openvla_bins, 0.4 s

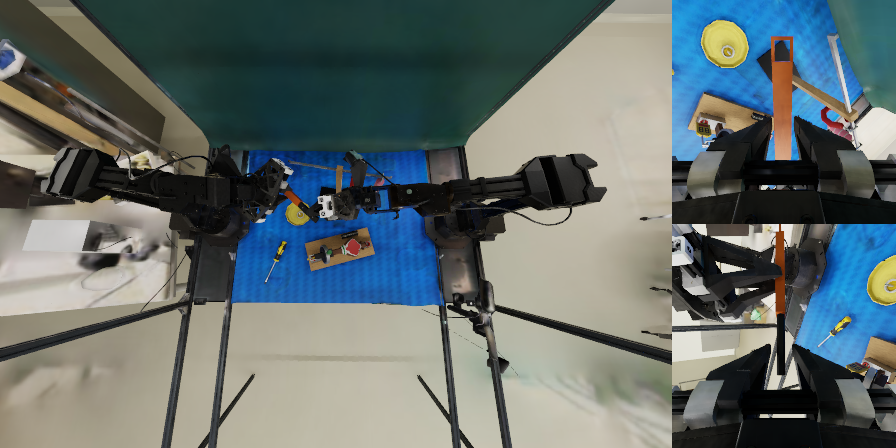R -58 -32 489, -90 11 43, 43 -6 90, 22. L -135 -85 510, 31 -15 94, 56 -76 -31, 18. Camera 802, 0 -20 -98

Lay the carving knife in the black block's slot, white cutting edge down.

127 128 128 128 128 128 90 128 128 128 128 128 128 24
